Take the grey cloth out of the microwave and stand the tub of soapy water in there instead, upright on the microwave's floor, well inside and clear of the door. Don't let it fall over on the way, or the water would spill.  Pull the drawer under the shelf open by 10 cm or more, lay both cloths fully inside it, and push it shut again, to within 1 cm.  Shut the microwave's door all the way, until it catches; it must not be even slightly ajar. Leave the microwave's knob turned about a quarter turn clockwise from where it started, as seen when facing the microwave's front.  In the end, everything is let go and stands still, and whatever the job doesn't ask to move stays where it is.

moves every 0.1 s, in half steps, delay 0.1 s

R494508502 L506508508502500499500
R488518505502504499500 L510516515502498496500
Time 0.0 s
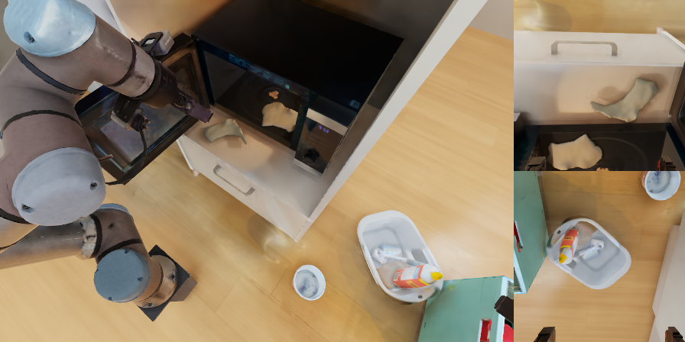C562 R605609244527587540418499557087 L465607350530587539420500561088

R472544513503508495500 L526536535505496491491
R457568520506512492500 L539556554507492486491
R435604531508520488500 L553576573510490481482
R415632539511524485500 L563590586512490480483
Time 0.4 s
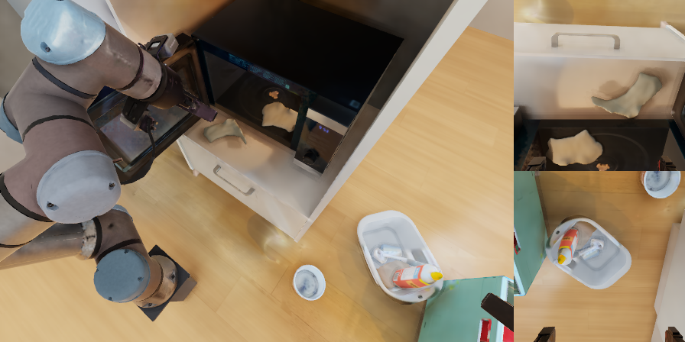C562 R602614246530586541420500559087 L468611354532585542420501559084

R400658546512528483494 L568598595514488476482
R389674550513532481494 L570604598514488476484
R381684551515534480492 L570606601515488474483
R377688552516534479490 L570606601515486474484
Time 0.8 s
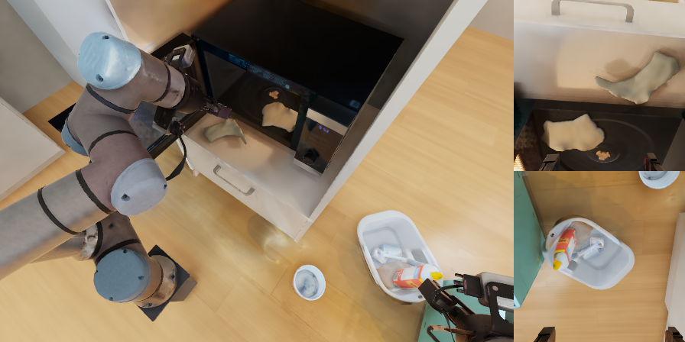C562 R592632251540583540427502568086 L476622365538579548417506556067

R376688550518534478493 L570606601515486474483
R373690550519534479500 L570606601515486474483
R373690547519534479494 L570608601515486474483
R372690546516532479500 L570608601515488474484
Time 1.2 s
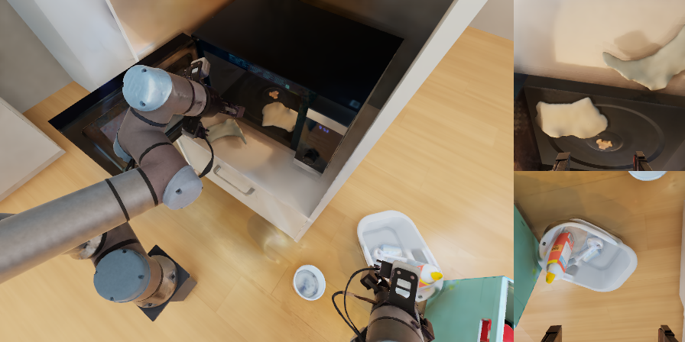C562 R578655258552576538438504578078 L485634377543572555415512552050

R372692543516530479495 L567604597514488476484
R374694542513526479495 L565600594512488477485
R377696536511522478492 L552582576510490481490
R380700534509518480494 L542566561509492485491
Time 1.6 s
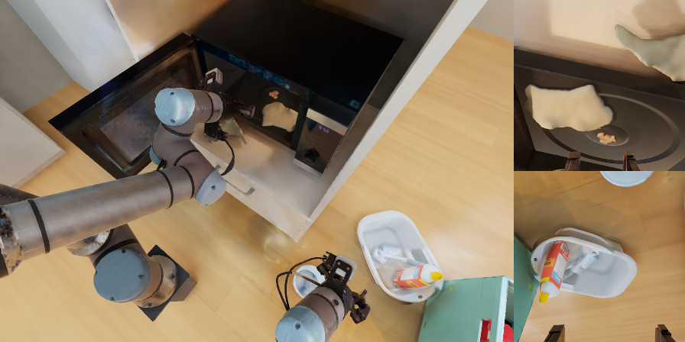C562 R563679264563570534449504586074 L493647389547564561414517548035

R385704530506510479490 L527544540505494491500
R391706528503504479491 L515528524503496495500
R397712520498492481487 L507514512
R405718511490484482489 L504506507
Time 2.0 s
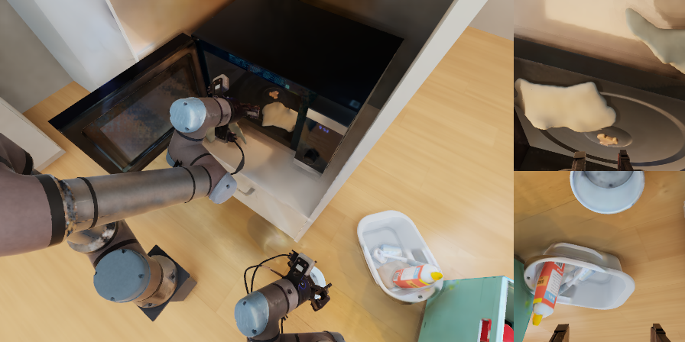C562 R549703269570563532454506589067 L497653394549560564414520547029

R416718499483470483482 L501502504
R427718490477460485485
R440698484474456488484
R451678481474456490487
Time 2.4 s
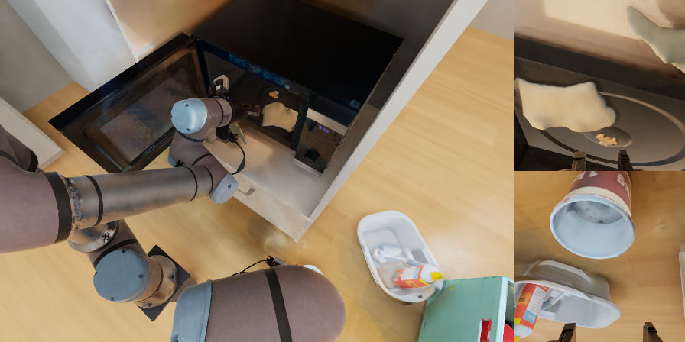C562 R539729270571560536446515583055 L498654395548559564414520546029

R463638484479464494489
R471604487483472496494
R481566492490482498500
R489538496493488498500
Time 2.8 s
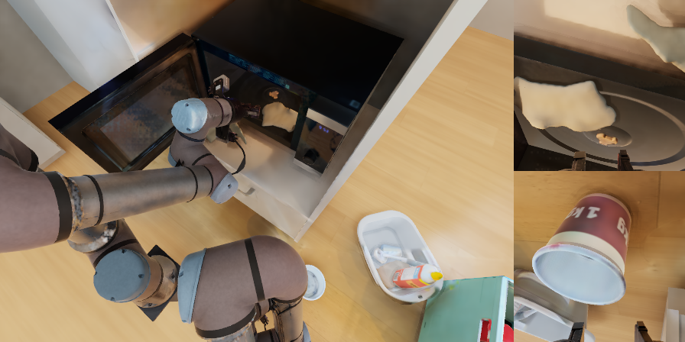C562 R534747268567562541434524571043 L498654395548559565414520546029

R493520498497494500500
R497510500
R497506500
R498504501
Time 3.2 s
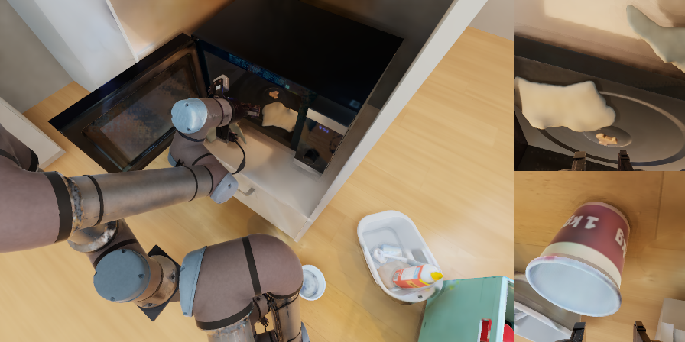C562 R533750267566562542432526569042 L498654395548559564414520546029

hold
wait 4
R507506505 L504506507
R513512510 L508512516
R530528524 L519526536
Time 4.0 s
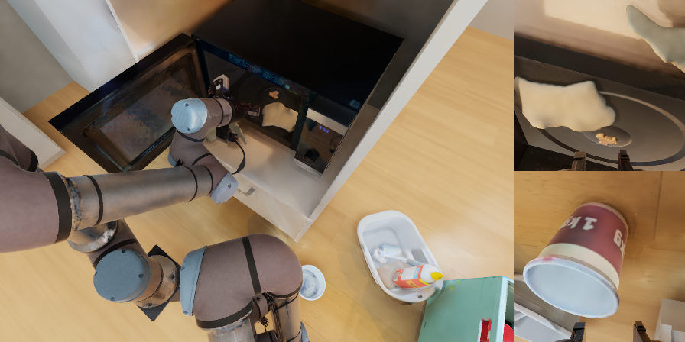C562 R533751267566562542432526568042 L498654395548559564414520546029

R546542534 L529540554
R556554542 L537552570
R562560547 L542560582
R556562542 L543564584
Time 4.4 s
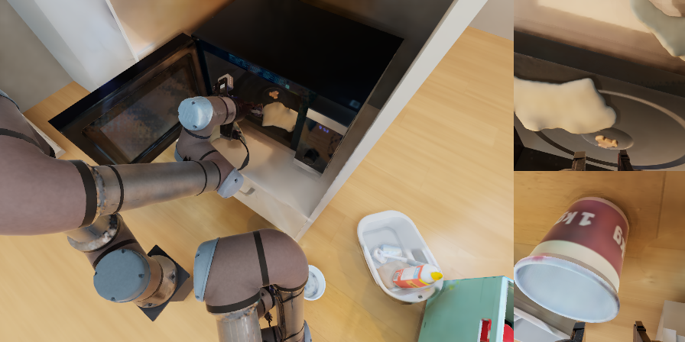C562 R537755271566562542432526568042 L501658401548559564414520546029

R550560536 L542564582
R537554526500500500496 L536562572
R529550520 L531558560
R521542513500500500495 L523552543
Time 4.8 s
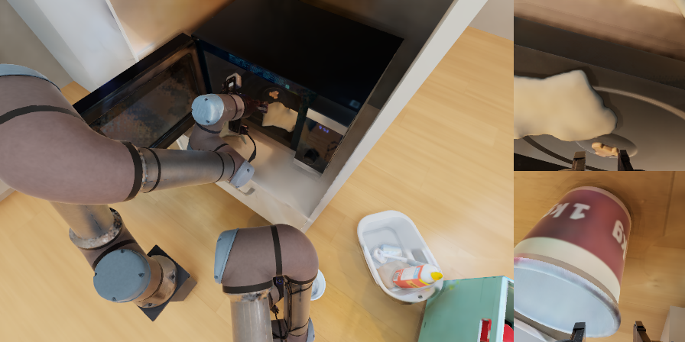C562 R543762276566562542432526568042 L506665410548559564414520546029

R515536509 L518546532
R512526505 L512540521
R508520504 L508536516
R506512501 L507532512
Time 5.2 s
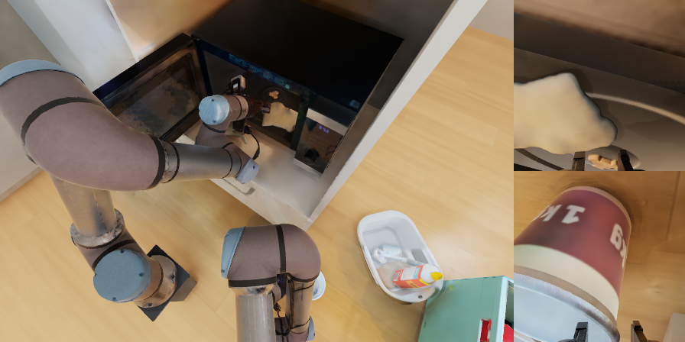C562 R545767277566562543431526568037 L508671415548559564414520546029

R504508502 L505528509
R503504500500500500463 L504520507
R503502500500500500463 L504516505
R502500499500500500463 L503510503
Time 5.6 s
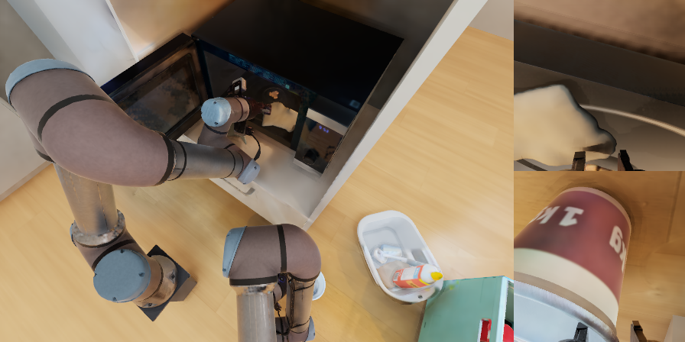C562 R545768277566562543431526568037 L509674416548559564414520546029

L501508502
R502500499500502500472 L501504502500500500472
R502500499500502500488 L501502502500500500472
R502488499499502498489 L501502502500500500472
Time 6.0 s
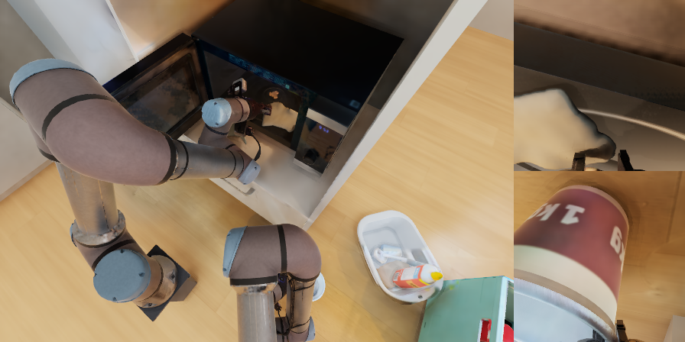C562 R545768277566562543431525568011 L509674416548559564414520546029

R502476499499500498488
R500450500499500498488 L500502500500500500486
R500426500 L500502500500500500492
R498422501 L497492497500500500492
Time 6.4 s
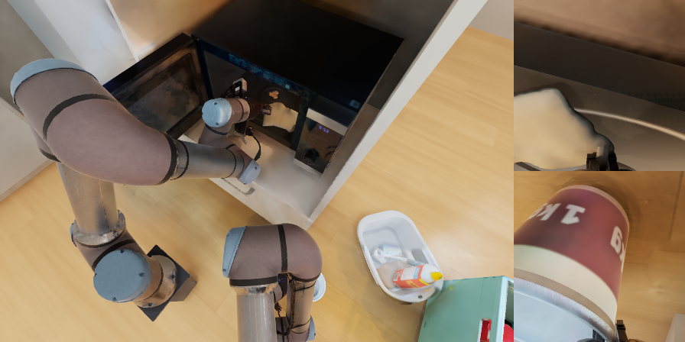C562 R546766277566562542432526568011 L509675416548559564414520546009

R498426501 L495482494500500500492
R498446501 L485460481
R498464501 L477440469
R498480501 L462428451
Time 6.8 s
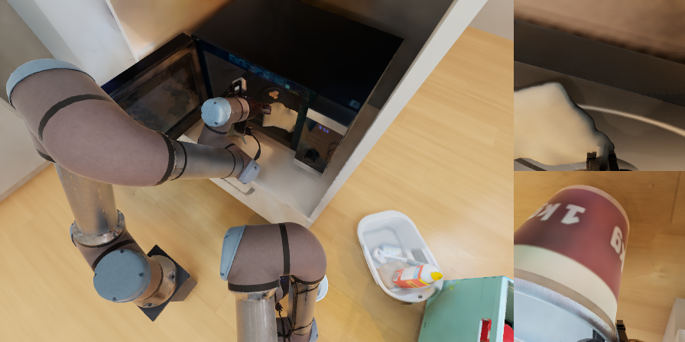C562 R546758277566562542432526568011 L508673415548559564414520546009

R498488501 L451420434
R500494500 L444420422
L437422414
L446436425
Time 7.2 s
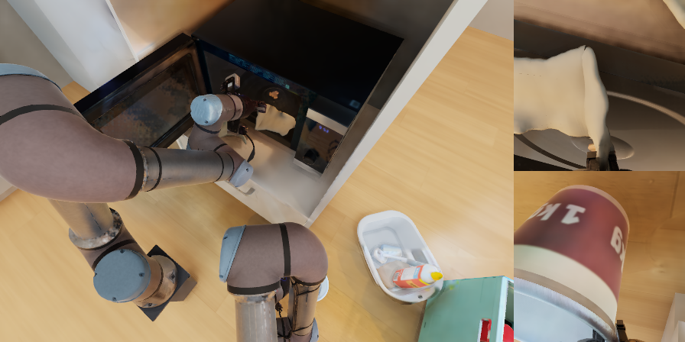C562 R546755277566562542432526568011 L503664409549559564414520546009

L454448437
L470466457
L480480472
R500504500 L490488485
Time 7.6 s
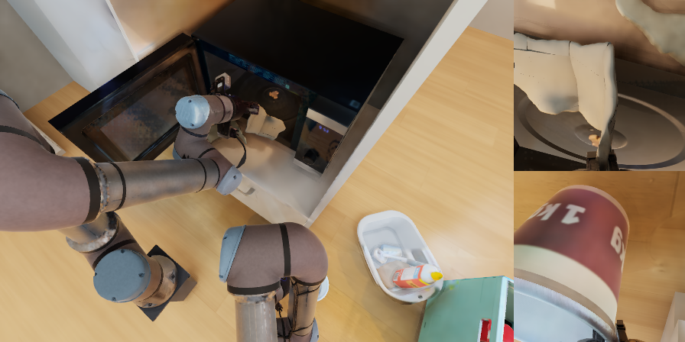C562 R546755277566562542432526568011 L498657401549559564414520546009

L494494492
L496496495
L497498497
hold
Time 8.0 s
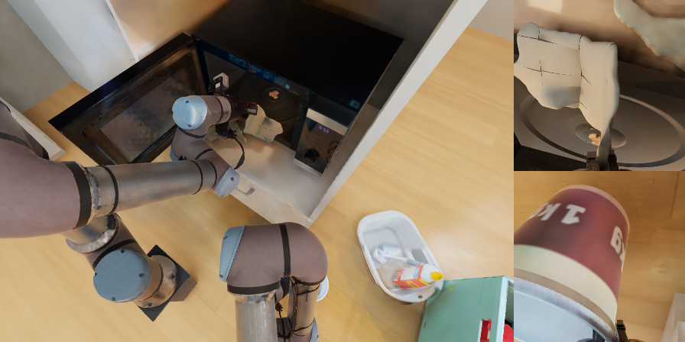C562 R546756277566562542432526568011 L497656400549559564414520546009

hold
hold
hold
hold
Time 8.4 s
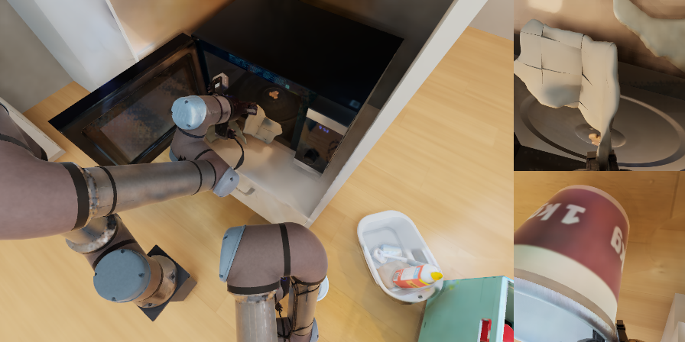C562 R546756277566562542432526568011 L496656400548559564414520546009

hold
R494492499 L495494494
R489486496 L491490486
R472466492 L475472466
R457450486 L462458448
R435424478 L439432429499502506492
R417402472 L420412416497506513492
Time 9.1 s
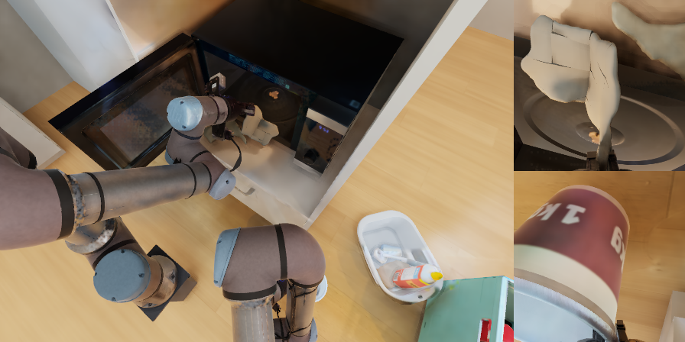C562 R543752276566562542432526568011 L494653396548559564414520546009

R400378473 L398388408495510525492
R387360476 L382372403492512535492
R383346493 L371354409489514540492
R381338507 L366338419487514541492
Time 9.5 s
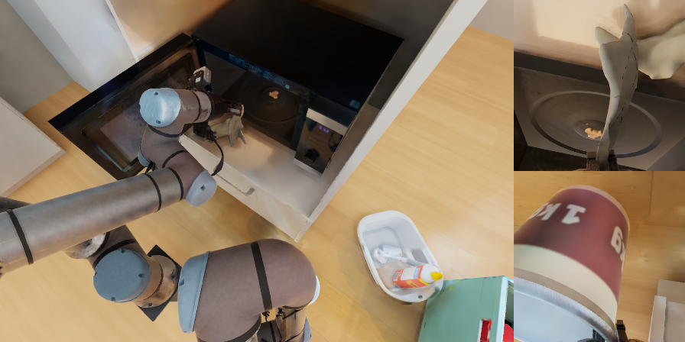C562 R532739274566562542432526568011 L483641386545565562414514549009

R386334529 L366324432485514538492
R390332546 L371314443484514534492
R397330567 L374304456483512527492
R401330579 L378298468482510522492
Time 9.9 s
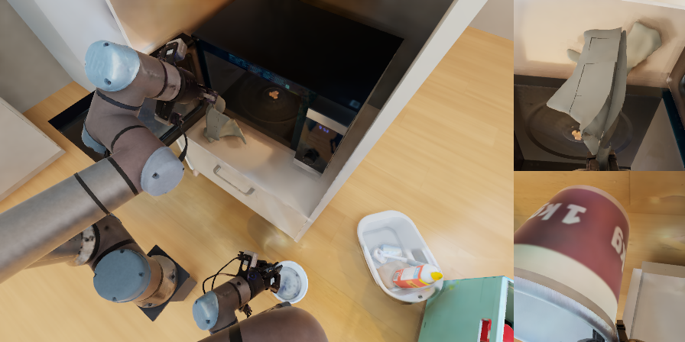C562 R518720277566562542432527568011 L468621378537575555415503553009

R406332590 L382294476481510518492
R410332598 L385292480480508517492
R413334602500502500490 L391298484480508514492
R414334607 L395304486480506514492
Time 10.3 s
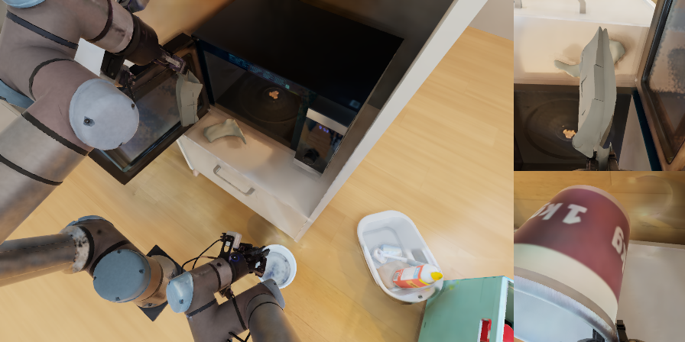C562 R506700288566562542432527568011 L454596375532582548418500557009

R416336608 L407326488483506511492
R417336610 L417346491485506510492
R417336610 L437382492489504506492
R417336610500502500490 L452412495491504505492
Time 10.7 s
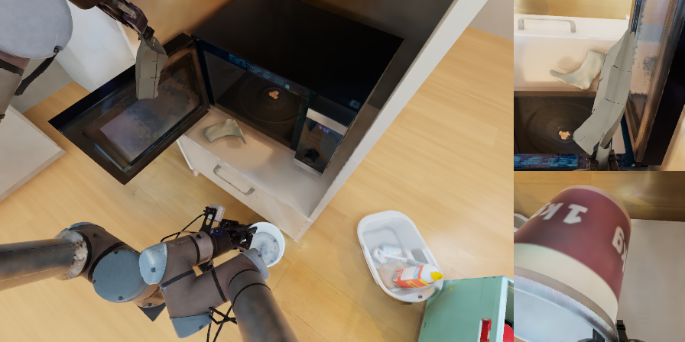C562 R496681301567562541433527569011 L442574374529587541419500559009

R418340611 L469444497495502504492
R421342614 L483468498
R426352621500498500490 L492484499
R431356627 L496492501
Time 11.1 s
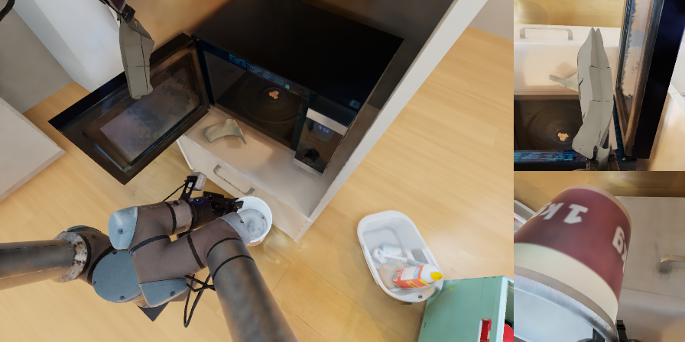C562 R486662315567562541433527569011 L438566373528588538420500560009

R443368638500492500490 L498496501
R453378650500488500490
R474400664500482500490
R490418674500478500490
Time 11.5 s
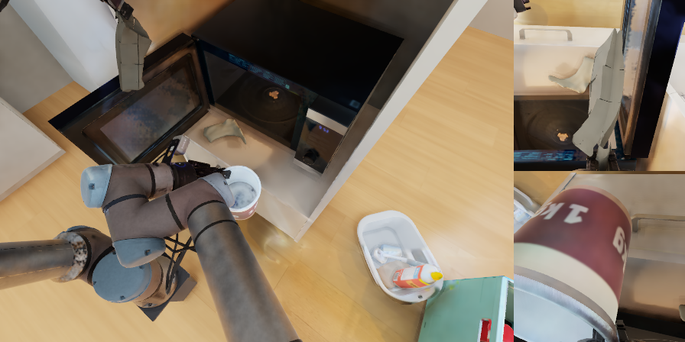C562 R479646331566562543431527567011 L438566373528588538420500560009

R512446682500472500490
R529466686500466500490
R542486683500464500490
R549498680500464500490
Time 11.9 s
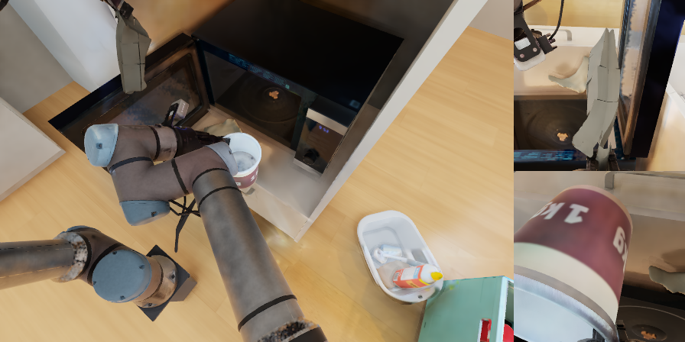C562 R479638352561562549424527560011 L438565373528588538420500560009

R548502660502466499490
R543506641502470499490
R535504609502476499490
R526504582500482500490
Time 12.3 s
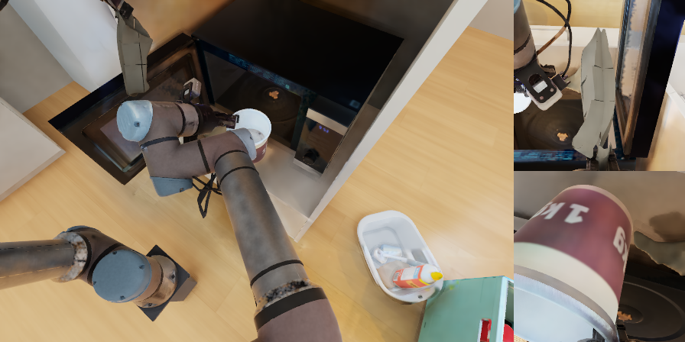C562 R485638371553562557417527548011 L438565373528588538420500560009

R518504553501488502490
R511502532501494502490
R505502519
R502502509
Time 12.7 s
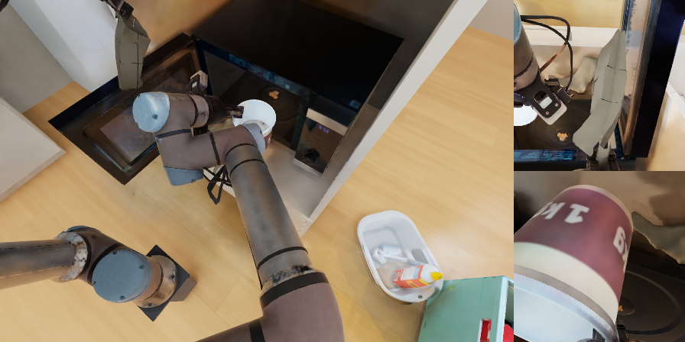C562 R487638379550562560414527543011 L438566373528588538420499560009

R499500506
R500500503
hold
hold
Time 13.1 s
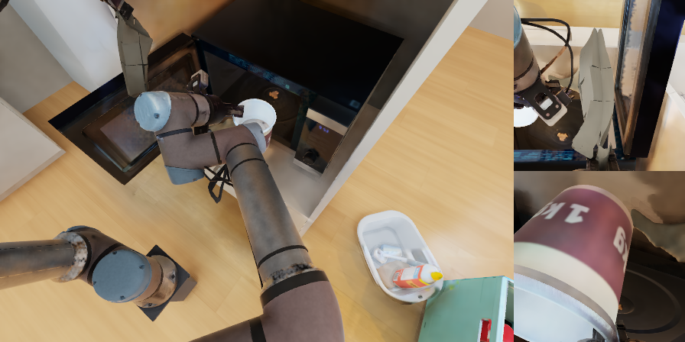C562 R487638380549562561414526543011 L438566373528588538420499560009

hold
hold
hold
hold
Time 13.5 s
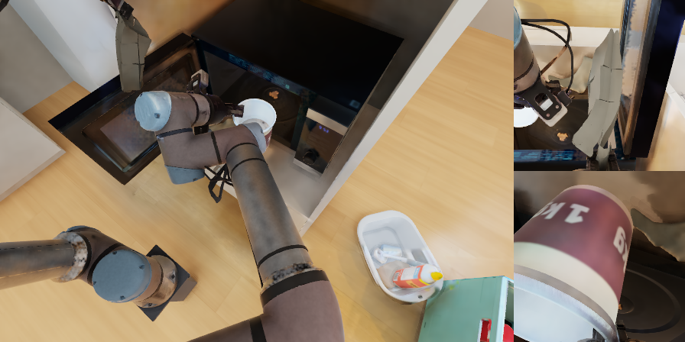C562 R487638380549562561414526543011 L438566373528588538420499560009

hold
hold
hold
hold
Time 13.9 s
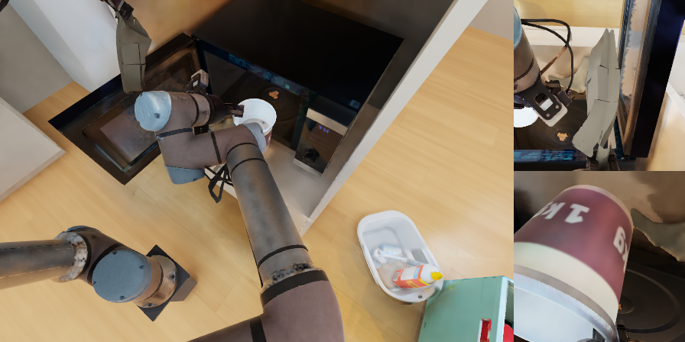C562 R487638380549562561414526543011 L438566373528588538420500560009

hold
hold
hold
hold
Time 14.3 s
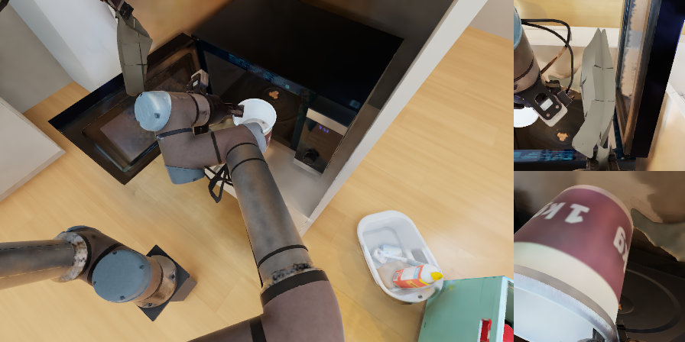C562 R487638380549562561414526543011 L438566373528588538420500560009

hold
hold
hold
hold
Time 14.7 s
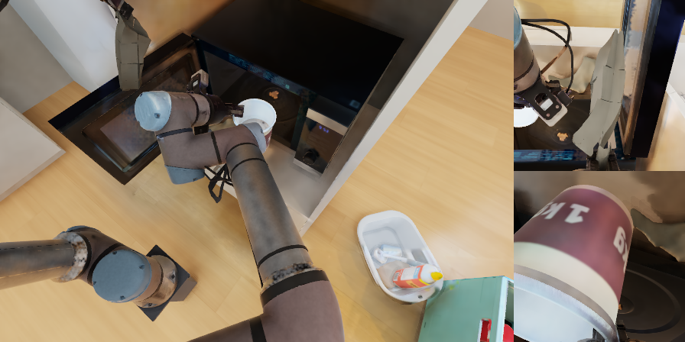C562 R487638380549562561414526543011 L438566373528588538420500560009

hold
hold
hold
hold
